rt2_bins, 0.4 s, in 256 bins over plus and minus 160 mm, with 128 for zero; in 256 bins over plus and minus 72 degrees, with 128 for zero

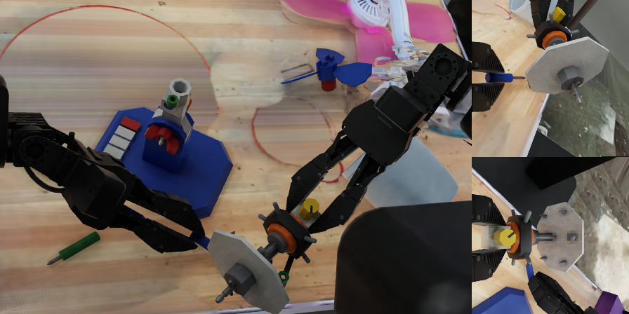R 342 -115 90, -41 54 -73, 80 61 0, 30. L 352 30 35, -24 -82 -52, -62 54 -56, 14. Camera 4 201 850, 48 -26 -84, -16 -96 21

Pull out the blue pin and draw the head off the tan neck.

0 128 128 128 128 128 128 213 122 140 128 144 127 153 255
